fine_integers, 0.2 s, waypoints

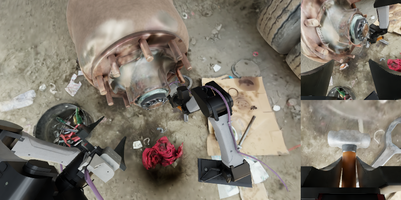R 396 -76 117, 49 50 -71, 70 -71 -1, 33. L 103 132 633, 84 -48 -25, -54 -70 -47, 87. Camera 58 -1 1042, 33 7 -94, 9 -99 -4
39637,-7613,11725,-24623,-10115,-10054,3260,10256,13152,63304,21623,-12197,19180,8674

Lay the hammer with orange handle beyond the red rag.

38441,-2746,10647,-22155,-12068,-9583,0,10270,13174,63285,21629,-12200,19183,8672
